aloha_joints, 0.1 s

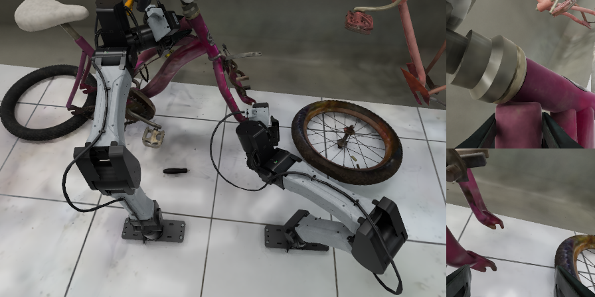R joints 47 60 41 -11 48 11, 298 -95 241, 94 -9 -34, -2 -98 21, 63. L joints 6 93 102 -21 58 46, 436 130 460, 60 -79 -10, -68 -44 -59, 33. Camera -188 -11 918, 49 3 -87, 6 -100 0
[0.106, 1.617, 1.779, -0.359, 1.013, 0.795, 0.34, 0.823, 1.054, 0.722, -0.191, 0.840, 0.185, 0.64]

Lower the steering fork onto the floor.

[0.144, 1.589, 1.788, -0.308, 1.098, 0.712, 0.00, 0.912, 1.160, 0.775, -0.123, 0.941, 0.108, 0.63]
